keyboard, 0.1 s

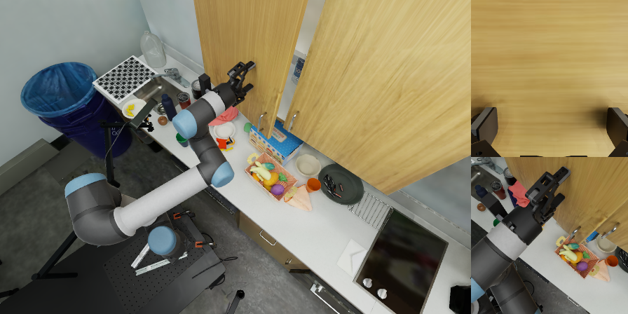R 54 518 567, 70 0 71, 0 -100 0, 85. Camera 1272, 0 89 46, 100 0 0

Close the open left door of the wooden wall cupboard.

> d4 w3
